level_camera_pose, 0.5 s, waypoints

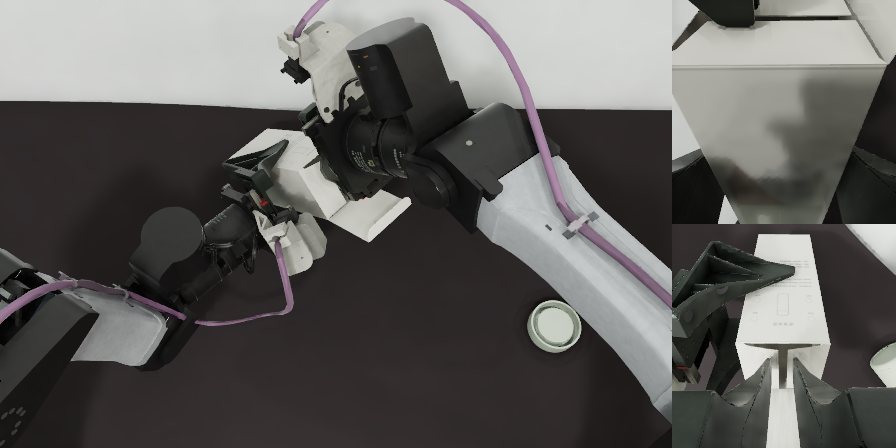R 15 650 371, -52 70 48, 69 2 72, 15. L -23 732 406, 74 -1 67, 49 70 -52, 68. Camera 849, 3 91 42, 100 -3 0
R504663343448570548569502572015 L494683351574499567549570448068

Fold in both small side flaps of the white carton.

R504664342449572548570502571015 L495682352574498567549570448063
